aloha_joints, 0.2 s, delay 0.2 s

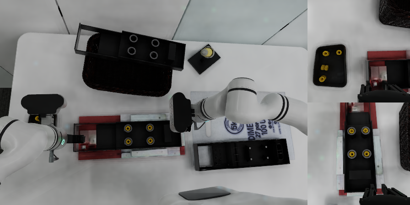R joints 61 113 -130 -85 -125 -85 166, 259 16 91, 0 19 -98, 100 0 0, 16. L joints -4 -59 -59 -104 -75 62 158, 203 351 83, 4 -13 -99, -1 -99 13, 28. Camera 148 208 858, 22 -14 -97, -4 -99 14
[-0.078, -1.021, -1.022, -1.821, -1.301, 1.077, 2.749, 0.46, 1.070, 1.964, -2.277, -1.484, -2.183, -1.485, 2.900, 0.25]

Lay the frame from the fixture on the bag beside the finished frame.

[-0.050, -1.016, -1.031, -1.793, -1.334, 1.062, 2.784, 0.45, 1.127, 1.958, -2.312, -1.454, -2.142, -1.461, 2.920, 0.26]
